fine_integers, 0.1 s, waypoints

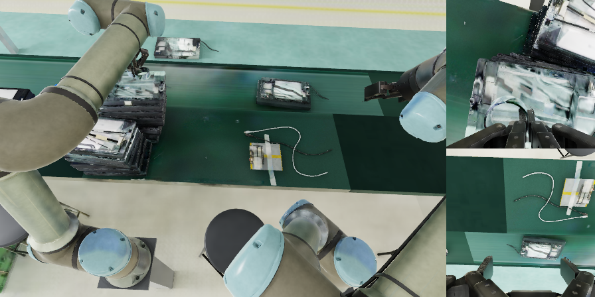R 380 -394 424, 49 -1 -87, -2 100 -2, 88. L 594 358 279, -6 1 -100, -26 96 2, 5. Camera -110 32 927, 52 0 -85, 3 -100 2
37992,-39367,42423,-307,26264,-258,8757,59384,35839,27856,4112,-30537,-248,461

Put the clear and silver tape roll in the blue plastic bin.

37993,-39368,42424,-306,26264,-258,8760,59459,49387,27875,3658,-30517,-257,34
